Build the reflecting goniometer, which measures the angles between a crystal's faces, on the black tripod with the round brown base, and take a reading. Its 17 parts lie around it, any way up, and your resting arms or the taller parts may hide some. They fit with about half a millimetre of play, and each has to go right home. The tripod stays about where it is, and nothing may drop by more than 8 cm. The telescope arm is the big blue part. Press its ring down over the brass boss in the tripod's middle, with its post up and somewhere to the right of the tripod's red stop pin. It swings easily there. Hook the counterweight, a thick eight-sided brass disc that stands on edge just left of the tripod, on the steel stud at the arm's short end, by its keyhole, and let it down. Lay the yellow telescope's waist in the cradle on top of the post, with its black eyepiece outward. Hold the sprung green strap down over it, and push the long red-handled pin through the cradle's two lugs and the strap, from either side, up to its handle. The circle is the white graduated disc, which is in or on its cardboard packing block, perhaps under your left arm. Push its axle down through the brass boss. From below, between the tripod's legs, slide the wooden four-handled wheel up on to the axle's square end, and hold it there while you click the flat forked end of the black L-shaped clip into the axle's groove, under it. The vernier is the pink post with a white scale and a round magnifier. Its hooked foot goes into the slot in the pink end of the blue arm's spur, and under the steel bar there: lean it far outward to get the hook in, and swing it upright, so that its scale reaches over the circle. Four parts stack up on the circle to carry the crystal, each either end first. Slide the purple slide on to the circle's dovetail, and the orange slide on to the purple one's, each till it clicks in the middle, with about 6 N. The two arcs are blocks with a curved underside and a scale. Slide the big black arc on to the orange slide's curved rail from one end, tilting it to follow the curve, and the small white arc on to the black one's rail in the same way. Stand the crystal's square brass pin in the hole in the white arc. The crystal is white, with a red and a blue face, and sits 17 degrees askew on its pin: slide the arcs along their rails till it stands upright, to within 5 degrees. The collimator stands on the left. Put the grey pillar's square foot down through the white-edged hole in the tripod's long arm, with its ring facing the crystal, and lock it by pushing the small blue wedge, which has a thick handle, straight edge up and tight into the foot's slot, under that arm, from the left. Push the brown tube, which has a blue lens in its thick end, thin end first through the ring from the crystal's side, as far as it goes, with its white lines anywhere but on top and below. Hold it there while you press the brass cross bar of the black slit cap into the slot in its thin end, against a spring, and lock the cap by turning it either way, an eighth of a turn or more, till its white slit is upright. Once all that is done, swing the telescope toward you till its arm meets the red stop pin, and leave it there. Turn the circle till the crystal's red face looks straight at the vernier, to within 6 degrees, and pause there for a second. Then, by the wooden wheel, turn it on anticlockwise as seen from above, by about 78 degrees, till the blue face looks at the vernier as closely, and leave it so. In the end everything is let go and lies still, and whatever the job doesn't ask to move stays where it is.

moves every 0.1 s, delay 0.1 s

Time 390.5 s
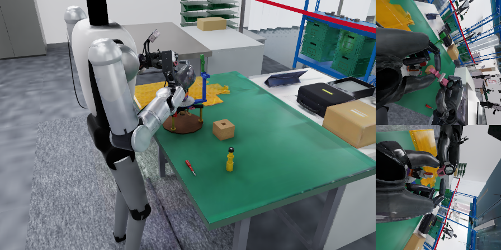C530 R491606566466492594590468530029e454637469 L488607576555509417420536451008e386636600

R498500505
R499500503
R499500504500501501500
R499500505
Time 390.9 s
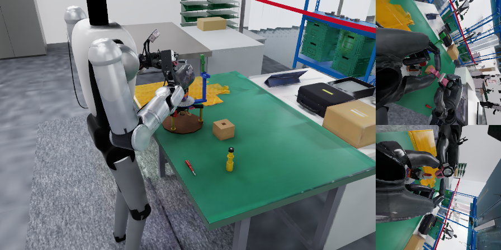C530 R491606568467492594590468529029e453637470 L488607576555509417420536451008e386636600

R498500504
hold
hold
hold
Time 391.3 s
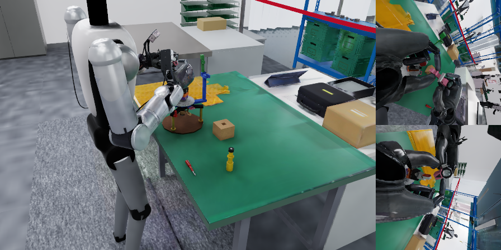C530 R490606568467491594591469529029e453637471 L488607576555509417420536451008e386636600

hold
R501500500500500500473
R501500500500500500473
R501500500500500500491
R501500500500500500491
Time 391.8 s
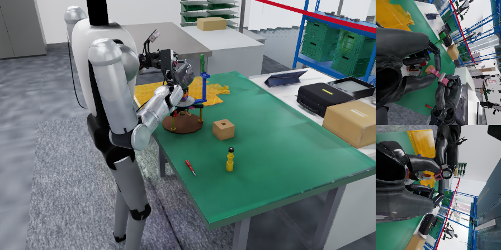C530 R490606569467492594590469529013e453637471 L488607576555509417421536451008e386636600

R501500500500500500491
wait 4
L500500499500500500520
L500500499500500500520
L500500499500500500513
hold
hold
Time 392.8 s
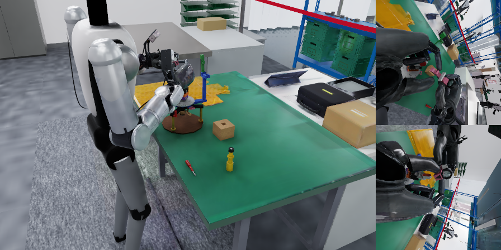C530 R491606569467492594591469529013e453637471 L488607576555509417420536451021e386636600

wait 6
L494499509
L488498518
R507513495497498500491 L486497528502500501500
R514525491493497501491 L486496532504501503500
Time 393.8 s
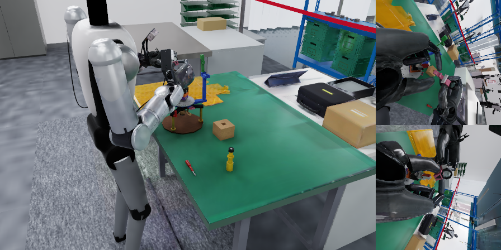C530 R491607568466492594590469530013e454637471 L485607580555509417420536451021e384636603

R519529490492498501491 L487494532505500503500
R518528490492497501491 L490492533508501505500
R519530490491496501491 L493491534510502508500e503492544
R519529490492497501491 L496490534511501507500e505489546
